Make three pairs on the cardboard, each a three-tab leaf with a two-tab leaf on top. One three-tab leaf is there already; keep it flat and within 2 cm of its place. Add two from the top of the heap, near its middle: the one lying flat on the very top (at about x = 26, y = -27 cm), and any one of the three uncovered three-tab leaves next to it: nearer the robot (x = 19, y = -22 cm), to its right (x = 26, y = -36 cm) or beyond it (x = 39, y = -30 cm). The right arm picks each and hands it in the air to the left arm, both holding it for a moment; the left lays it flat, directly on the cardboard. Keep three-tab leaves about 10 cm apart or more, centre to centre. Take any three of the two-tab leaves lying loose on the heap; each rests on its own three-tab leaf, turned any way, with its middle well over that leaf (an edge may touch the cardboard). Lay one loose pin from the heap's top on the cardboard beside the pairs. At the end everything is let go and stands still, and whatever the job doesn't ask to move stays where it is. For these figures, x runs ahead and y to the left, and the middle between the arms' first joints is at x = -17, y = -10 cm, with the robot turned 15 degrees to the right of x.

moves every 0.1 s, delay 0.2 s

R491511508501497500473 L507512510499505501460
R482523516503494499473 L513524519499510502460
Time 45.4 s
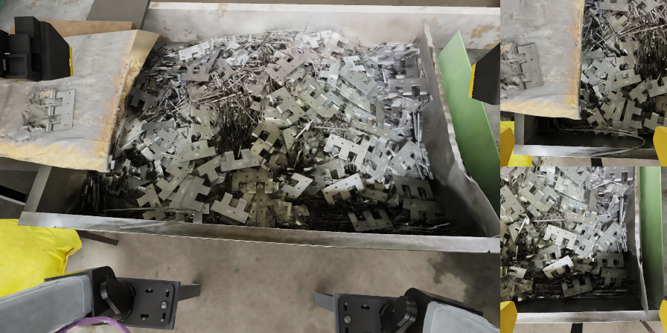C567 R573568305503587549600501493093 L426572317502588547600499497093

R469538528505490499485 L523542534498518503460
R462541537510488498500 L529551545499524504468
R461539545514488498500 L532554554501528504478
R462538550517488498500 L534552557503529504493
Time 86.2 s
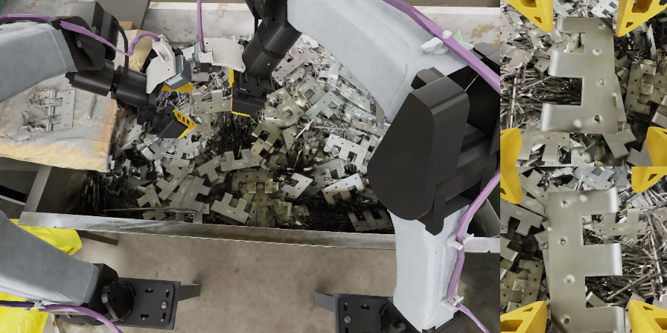C567 R487612335451587497494500600051 L469617333576565510516496401083

L509493504505503494500
L509495503504503494500
L509495502504503494500
L508496501503503495500
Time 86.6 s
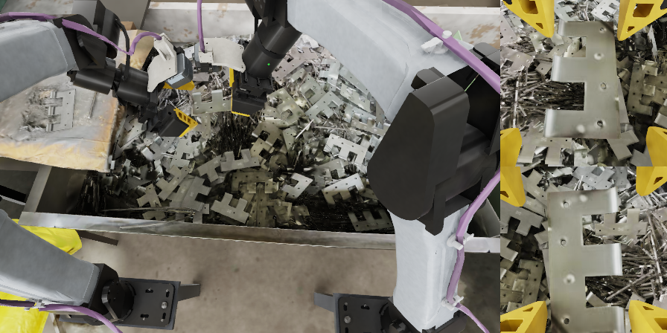C567 R487612335451587497494500600051 L469617333576564510515498401083

L506498500502502496500
L503500500
hold
L500502498
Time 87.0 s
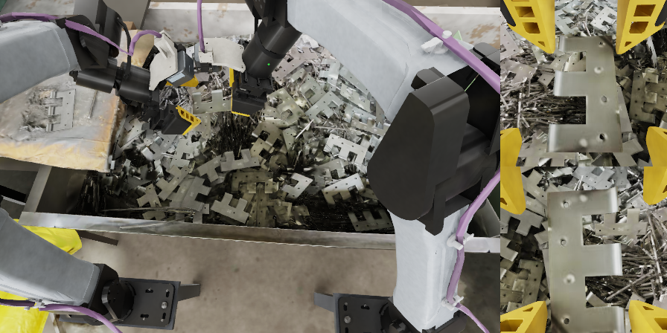C567 R487612335451587497494500600051 L471615334579560510512501401083

L499502498
L499502498
L499502498
L499502498
L499502498
L499502498
L499502498
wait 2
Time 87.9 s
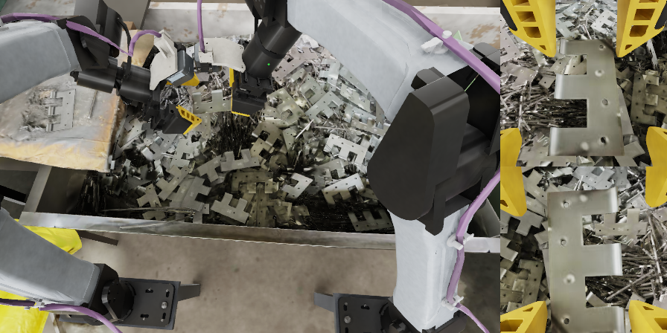C567 R487612335451587497494500600051 L472615334580560510512501401083

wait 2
L499502501
L499504501
L499503501
L499503500
L499502501
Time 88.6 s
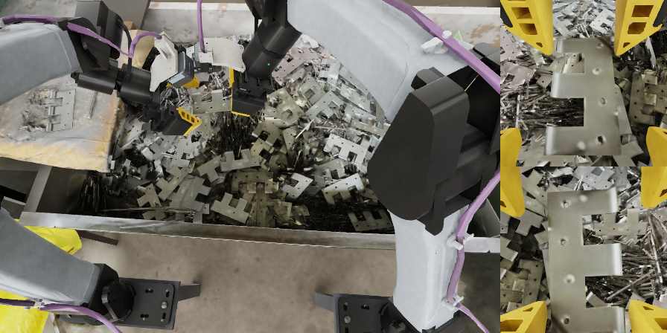C567 R487612335451587497494500600051 L472616334580560510512500401083

L499502501
hold
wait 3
L499501502500500501481
L499501503500500501481
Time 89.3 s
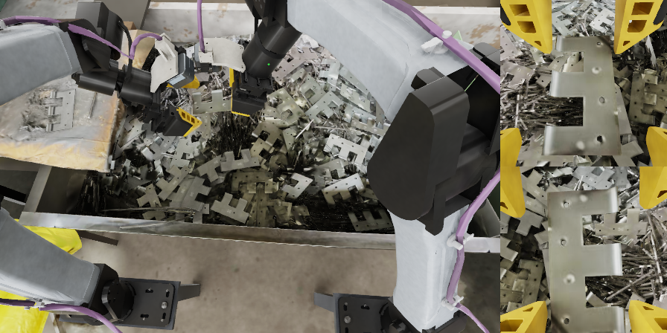C567 R487612335451587497494500600051 L472616334580560510512500401083

L499501503500500501467
L499499503501500501476
L499497503501500501488
L499497503501500501491
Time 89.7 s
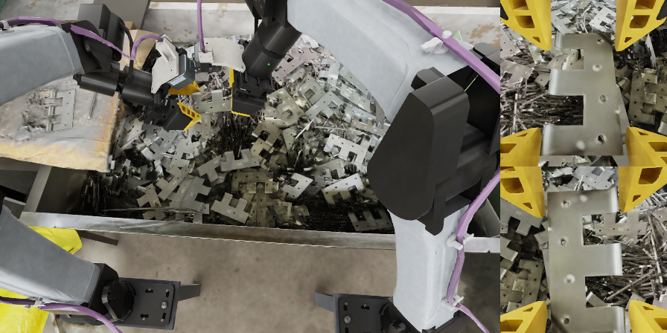C567 R487612335451587497494500600051 L472617334580560509512499401054

L499497503501500501491
L499497504502500501491
L499497504
L499497504
L500497503
L500498502
L500498502
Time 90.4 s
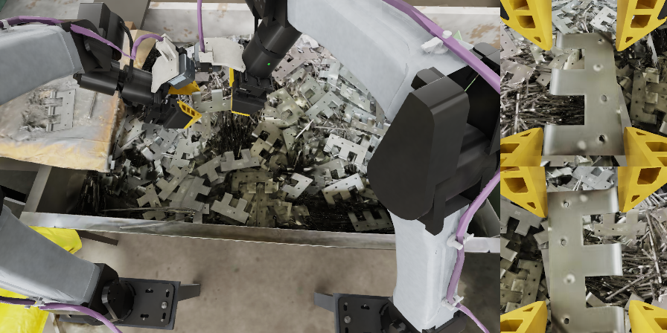C567 R487612336451587497494500600051 L472617334579560509512500401051

L500498501
hold
hold
R501500498
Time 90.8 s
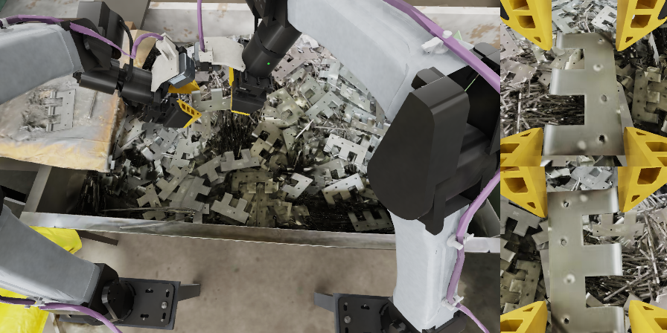C567 R487612336450587498494499600051 L472617335579560510512501401051

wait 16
R501501499499500499515
R501501499499500499515
R505489500499500500511
R508477504
R522465502502507501500 L489497503500490499490
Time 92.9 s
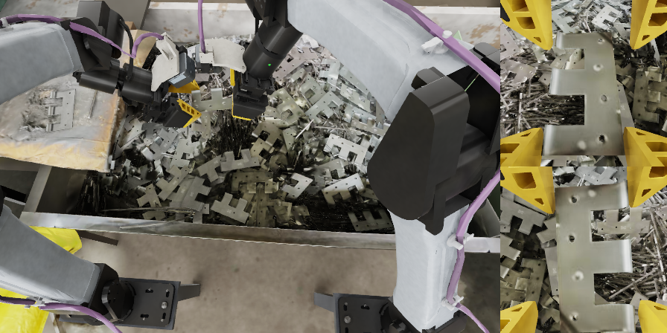C567 R487613335452587496494501600065 L472617335579561510512501401051

R535457501502514501500 L476496506499480500490
R553461499504528502500 L460494509499466501490
R564461498507538502500 L446493513499456501490
R568465501510546501500 L435494519499450501490
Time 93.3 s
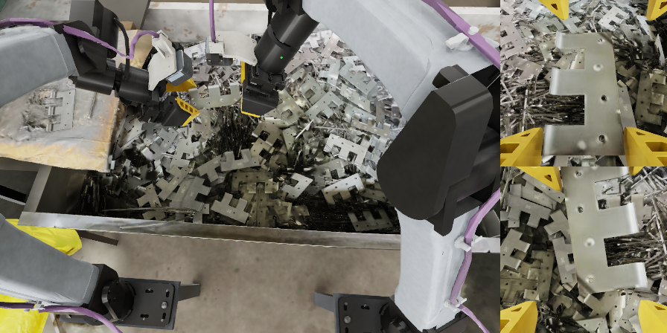C567 R492609334453588495499506600065 L471616335578560514517502401051

R565467513515549501500 L429495524499448500490
R564474518515551500500 L420499527500448500490
R567478519514552499500 L413501527500449500490
R561478520514547499500 L409503526501452501490
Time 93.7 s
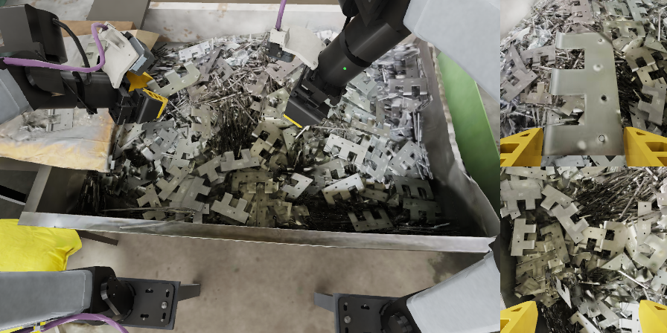C567 R517601324457590512546511588065 L450611340560562551563503422051

R554477520515542498500 L407503525502456501490
R534478522514528498500 L407504524503459501490
R519481523514516498500 L406506524502460501490
R509483524514508498500 L405505527502461502490
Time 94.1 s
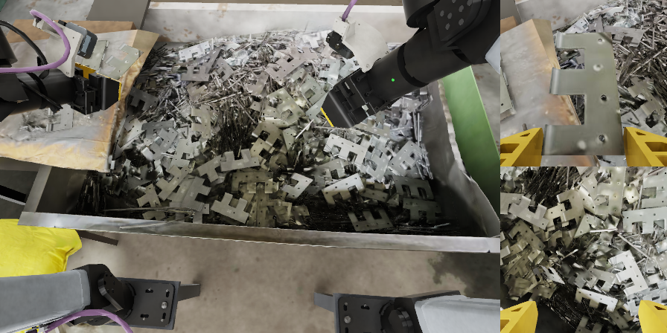C567 R534600323468591528578508562065 L426610347533563570589504455051

R507483522514504498500 L403500528504461503490
R506484521513503498500 L408500527505464504490
R506483521513502498500 L413504523504465504490
R505484519513502499500 L438512516501475502490
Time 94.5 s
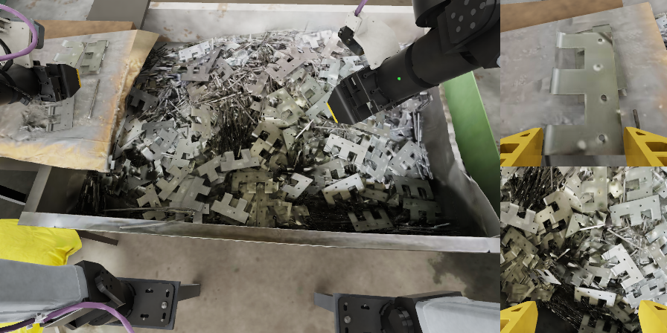C567 R537599323472591532585507552065 L400613353505564577599504491051

R503485516511501499500 L461517510500484501490
R501488512509500500500 L478513505500491501490
R500494508505500500500 L484508505501494502490
R499498505 L485503505502495503490
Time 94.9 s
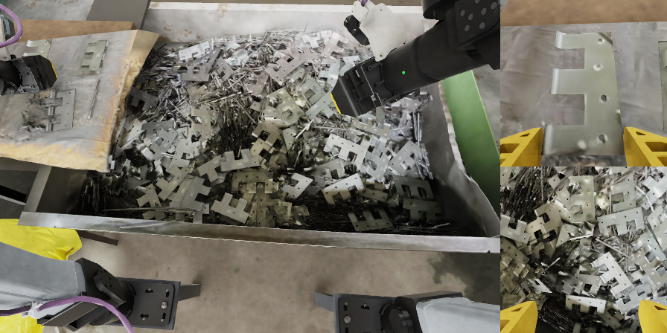C567 R539596327475588540586502551065 L381616358485565574599504516051

R499500502 L485502505503495503490
L486502505503496503490
L486502505503496502490
R499502499 L488503504502496502490
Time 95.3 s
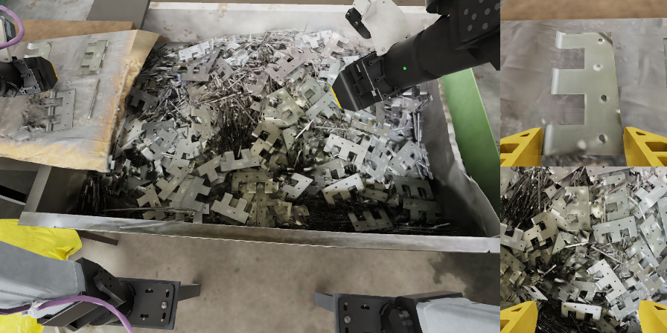C567 R539595328475586544586500551065 L381617358485566574598504517051

L491501503501497502490
L495499502
L498497501
L499498501
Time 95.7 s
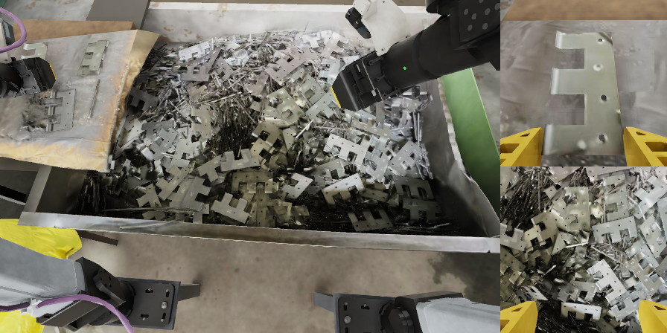C567 R539595328475586544586500551065 L378618359481565574598505520051

hold
hold
hold
hold
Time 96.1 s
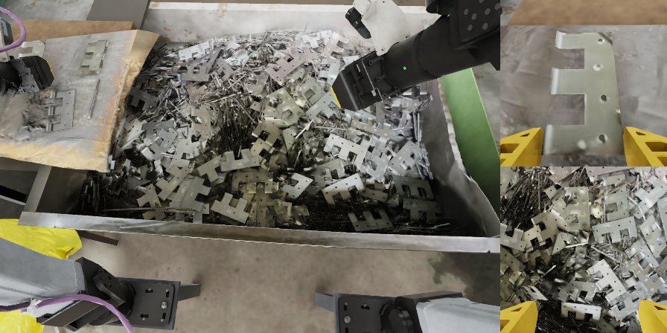C567 R539595328475586544586500551065 L378617360480563575598506521051

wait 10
L501506499499500499490
L501511499498500498490
L501515498497500498490
L501516498497500498490
L501513498497500498490
L501511498
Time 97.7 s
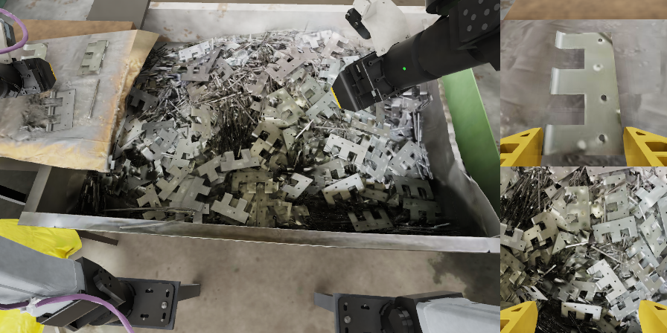C567 R539595328475586544586500551065 L377619359481565574598506521051

L501509498
L501507498
L501505498
L501505498
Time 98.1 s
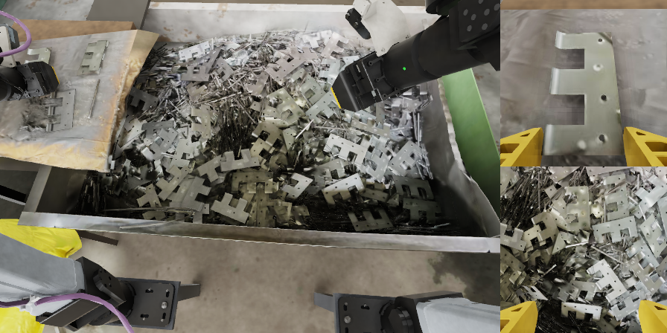C567 R539595328475586544586500551065 L377622359481566573598505521051

L501505498499500499515
L501505499499500499515
L501505499499500499511
L501504499
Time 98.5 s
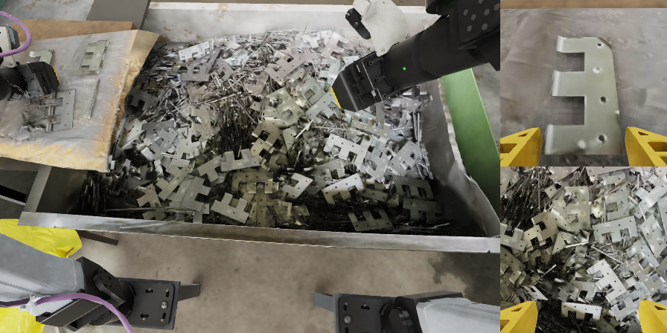C567 R539595328475586544586500551065 L377622359481566573598505521059

L501503499
L501502499
L501502499
L501502499
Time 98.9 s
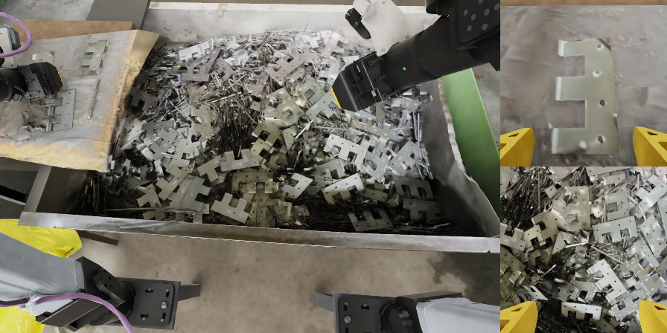C567 R539595328475586544586500551065 L377623359481567572598505521064

L501502499
L501502499
L501502499
L501502499
L501502499
L501502499
L501502499
L501502499
L501502499
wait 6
L501494499501500501500
L501488499502500502500
L509474497504503504500
L517459494505506506500
L543460488502515508500
L565463484498524510500
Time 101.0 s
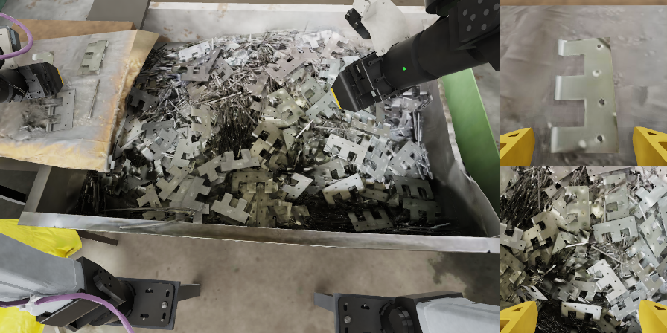C567 R539595328475587543586500551065 L377623359481566573598505521064

L584473481494531511500
L592483479490534510500
L591490475489534510500
L588492472488534510500
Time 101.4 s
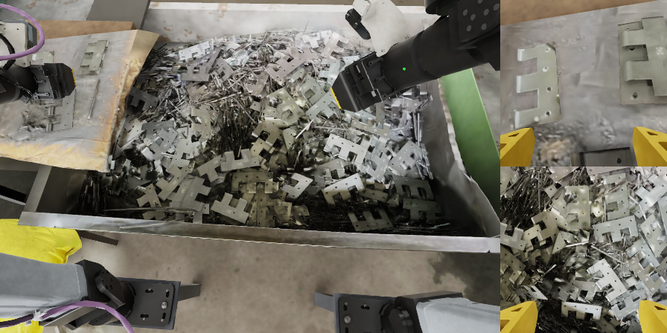C567 R539595328475587543586500551065 L395615354490567574599512502064

L587494470488534510500
L585495469488533510500
L583503468488533511500
L579510467489532512500
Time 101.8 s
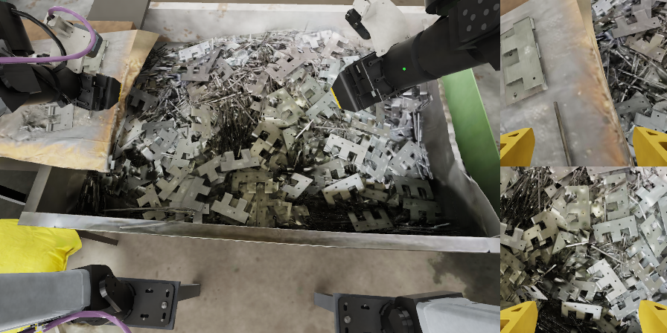C567 R539595328475587543586500551065 L423615348509575566593518467064

L573520468490532512500
L568527470492532512500
L564534473493532513500
L563542476493532513500
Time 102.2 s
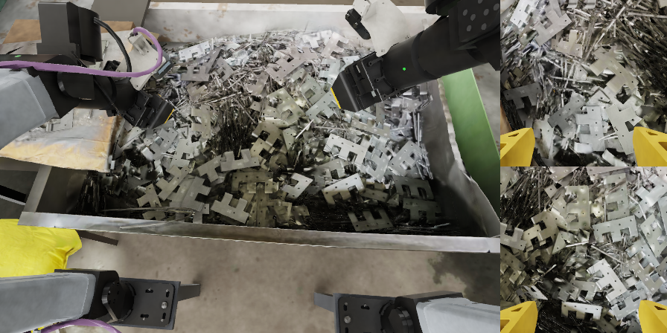C567 R539595328475587543586500551065 L450620339524582552574519435064

L562545479495532512500
L562542484498532511500
L553537489499528509500
L544534493499524508500
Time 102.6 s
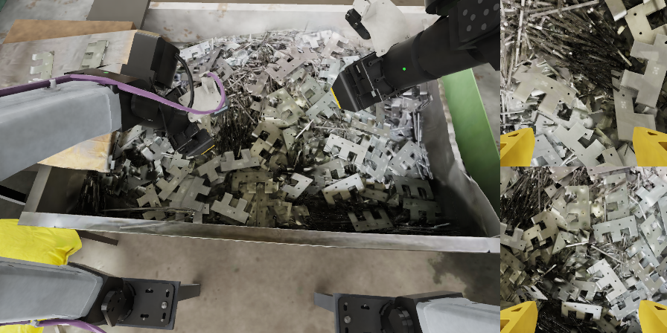C567 R539595328475587543586500551065 L470635329530590532546516412064

L526522500500515506500
L515510506502509504500
L510496511505505502500
L509490512505504501500
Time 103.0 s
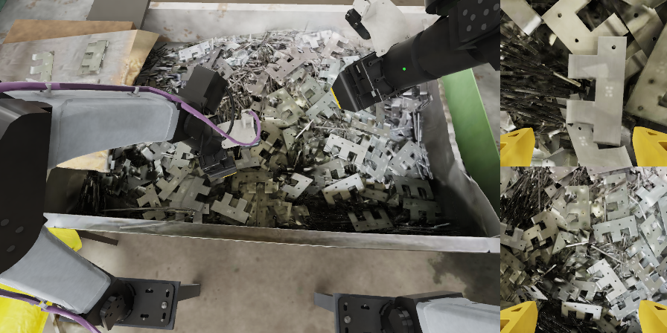C567 R539595328475587543586500551065 L481650323528594518526510404064

L509489511505504500500
L509489510505504500500
L508490509504504501500
L508491508504504501500
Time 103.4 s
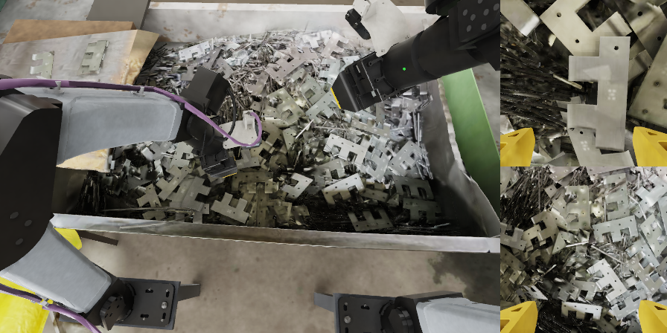C567 R539595328475587543586500551065 L481651323527595518524511404064

L507492507503503501500
L503496501
hold
L498501498
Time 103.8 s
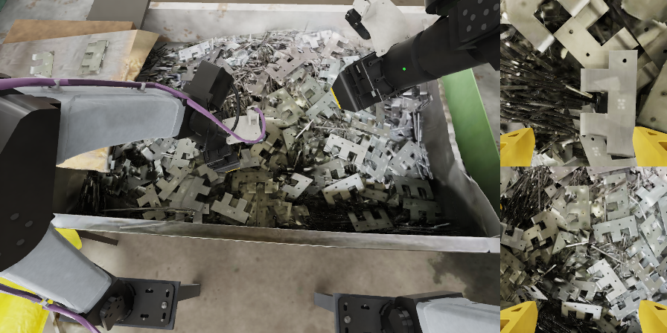C567 R539595328475587543586500551065 L483649326528594521522514404064

L499501497
L499501498
L499500498
hold
L499507495497500501500
L499513492495501502500
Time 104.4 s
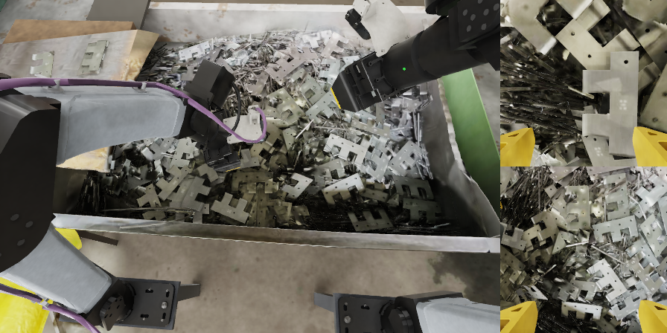C567 R539595328475587543586500551065 L483648326528594521521516404064

L498516491494501503500
L498516490494501503500
L498512493496501502500
L499510495497500501500
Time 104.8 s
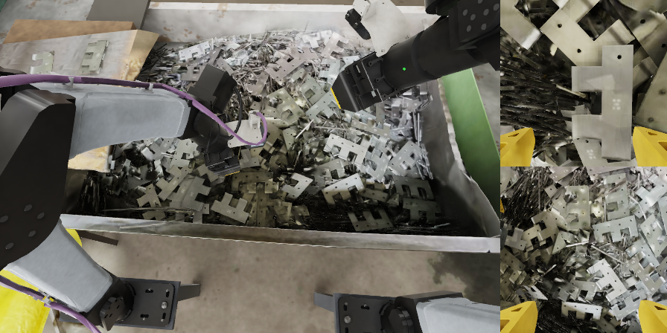C567 R539595328475587543586500551065 L483651325526595518520512403064

L499509496497500501500
L498508496
L499507496
L499505497498500500500
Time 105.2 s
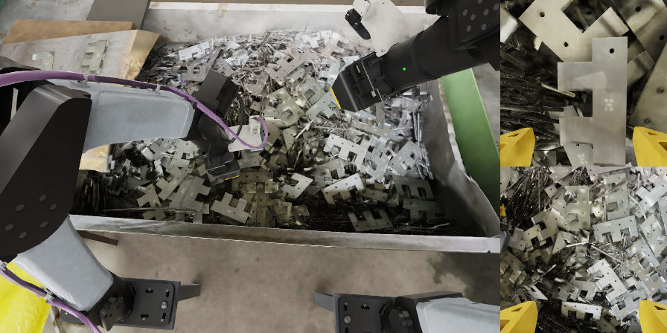C567 R539595328475587543586500551065 L482655323524596514520509402064

L499504497
L499504497
L500502498
L500501498
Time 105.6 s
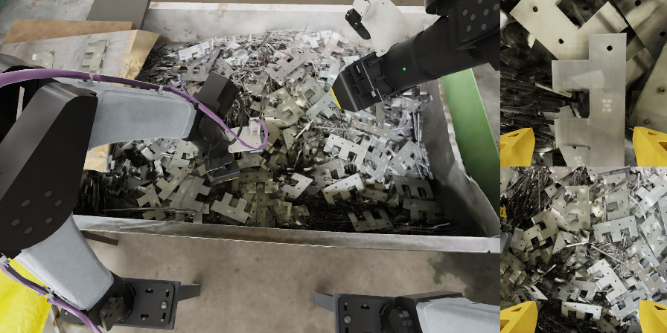C567 R539595328475587543586500551065 L482656322523597512520508402064

L500502498
L500501498
L500501498
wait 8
L499501499500500500477
L499501499500500501477
L499501499500500501487
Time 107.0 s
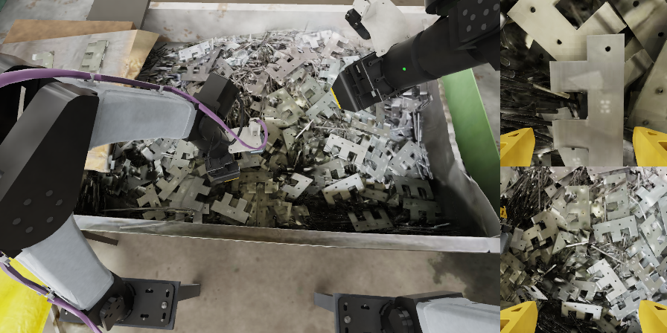C567 R539595328475587543586500551065 L482656322524596512520507402059

L499501499500500501492
hold
hold
hold
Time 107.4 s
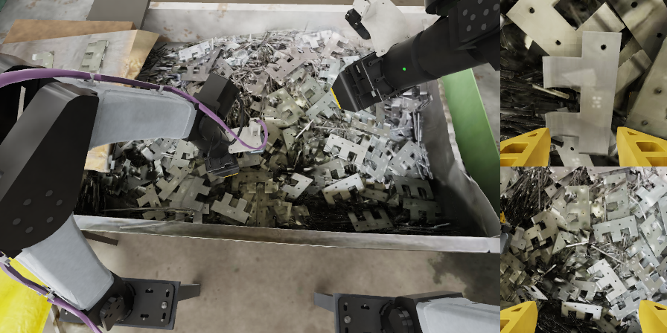C567 R539595328475587543586500551065 L482656322524596512520507402042

hold
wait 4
L500500502502501498514
L501498503503502494514
L502497506506504490508
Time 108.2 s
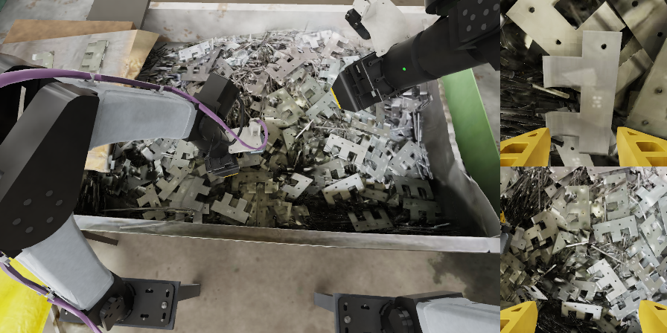C567 R539595328475587543586500551065 L482657322523597512519507402045

L505494511508505485500
L508490517510505483500
L510487521512505483500
L510487520512504487500
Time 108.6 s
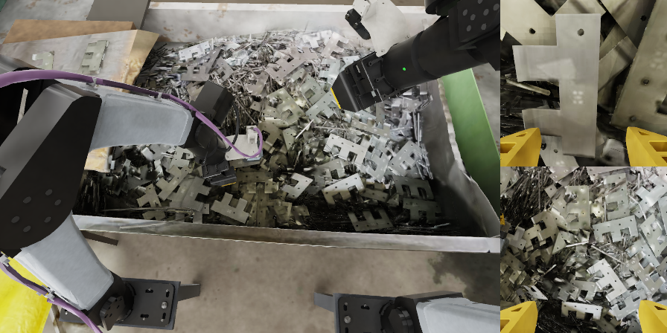C567 R539595328475587543586500551065 L481659319526596509517505402055

L509487520511503490500
L509487520511502492500
L509487520510501493500
L509487520510501493500
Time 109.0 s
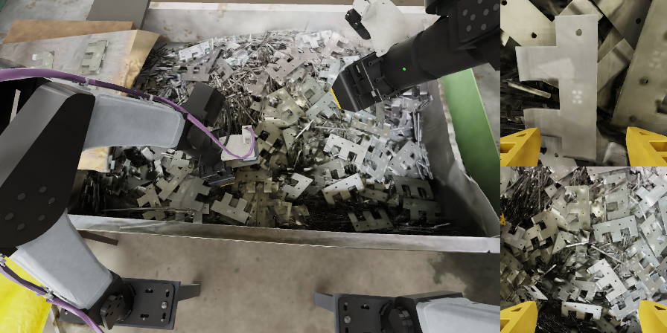C567 R539595328475587543586500551065 L481659319534594509515504401055

L509487520510501493500
L509487520510501493500
L509487520510501493500
L506486513507500496500
L503486507504500498500
L505478510507500497500
L505469515510499496500
L506464518512499494500
